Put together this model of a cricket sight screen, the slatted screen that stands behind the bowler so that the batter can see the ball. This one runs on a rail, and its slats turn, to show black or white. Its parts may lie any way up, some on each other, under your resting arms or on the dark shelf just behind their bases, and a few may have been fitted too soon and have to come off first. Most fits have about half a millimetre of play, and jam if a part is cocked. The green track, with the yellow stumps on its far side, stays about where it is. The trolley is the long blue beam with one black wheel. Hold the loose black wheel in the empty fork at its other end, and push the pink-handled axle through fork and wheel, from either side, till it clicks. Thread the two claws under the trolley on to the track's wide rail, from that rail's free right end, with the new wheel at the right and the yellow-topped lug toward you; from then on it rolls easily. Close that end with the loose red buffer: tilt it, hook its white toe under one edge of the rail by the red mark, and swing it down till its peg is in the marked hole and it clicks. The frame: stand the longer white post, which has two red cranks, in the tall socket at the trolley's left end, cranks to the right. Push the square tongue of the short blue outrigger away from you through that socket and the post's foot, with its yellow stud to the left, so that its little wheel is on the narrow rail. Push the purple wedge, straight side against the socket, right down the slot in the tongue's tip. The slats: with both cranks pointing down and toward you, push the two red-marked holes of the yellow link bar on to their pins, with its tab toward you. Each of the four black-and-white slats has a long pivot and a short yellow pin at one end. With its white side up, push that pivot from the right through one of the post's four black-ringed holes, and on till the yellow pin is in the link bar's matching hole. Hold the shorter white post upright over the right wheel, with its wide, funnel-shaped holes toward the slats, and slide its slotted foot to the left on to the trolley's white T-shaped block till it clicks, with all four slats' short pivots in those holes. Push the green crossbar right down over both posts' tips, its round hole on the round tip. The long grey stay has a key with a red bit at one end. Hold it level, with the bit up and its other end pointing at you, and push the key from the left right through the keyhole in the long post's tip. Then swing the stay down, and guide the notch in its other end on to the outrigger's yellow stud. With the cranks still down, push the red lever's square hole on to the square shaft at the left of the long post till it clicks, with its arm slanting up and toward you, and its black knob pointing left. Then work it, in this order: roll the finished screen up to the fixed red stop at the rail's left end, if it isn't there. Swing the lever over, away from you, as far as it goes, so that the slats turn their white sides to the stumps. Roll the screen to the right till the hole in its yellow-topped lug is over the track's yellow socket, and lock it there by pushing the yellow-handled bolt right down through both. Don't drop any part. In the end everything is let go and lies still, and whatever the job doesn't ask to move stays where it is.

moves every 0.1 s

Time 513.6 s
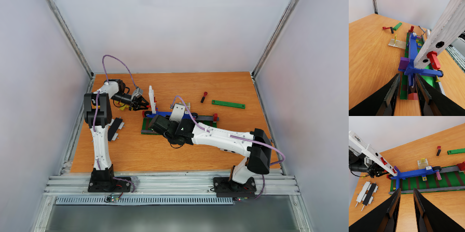C559 R496683357490560579596527491024 L463714398591540490500476403031

R477502484508504504500 L503467515498494497500
R480502483508504504500 L502470513496494497500
R482500482509505505500 L502472513495493498500
R475500476510504506500 L502471514494493499500
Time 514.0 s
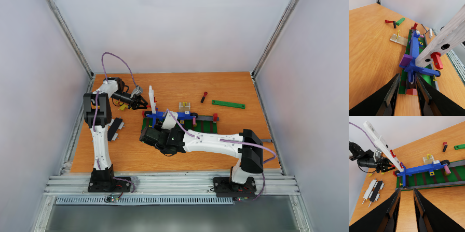C559 R487685350487556582595532493024 L462715399589545489506466406031

R480501480509503504500 L504470515497494498500
R483502480508503504500 L504470515497493498500
R485501479509503505500 L503471514496493499500
R479501473510502506500 L502472515495492500500
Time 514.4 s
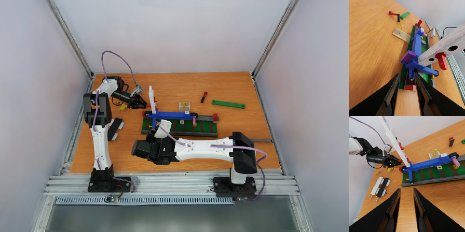C559 R480686342484551584593537495024 L460716399585551489514457411031

R476505465510500506500 L500472517493490501500
R477506464510500506500 L499474517491488503500
R487502476509501505500 L501473515494490501500
R492499482508501504500 L500474516493488502500
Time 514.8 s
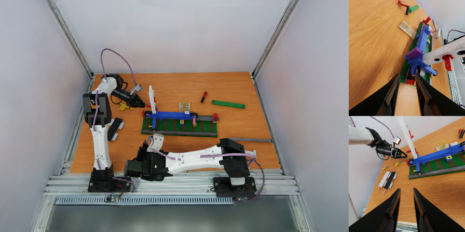C559 R472690331478547586591542501024 L457717401581557489525448418031

R495498486507501503500 L500475516492487502500
R498498491506502501500 L497476518490485504500
R499500494506502499500 L496477519489484505500
R503499499505502498500 L496477519489483506500
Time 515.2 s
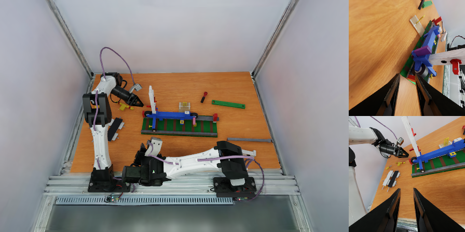C559 R469690328475544586589546502024 L453719402574566489543440433031

R506498502505502497500 L496478517489482506500
R506498502505502497500 L496477516490481506500
R506498502505502497500 L495477517490480506500
R506498501504502497500 L494477518491479506500
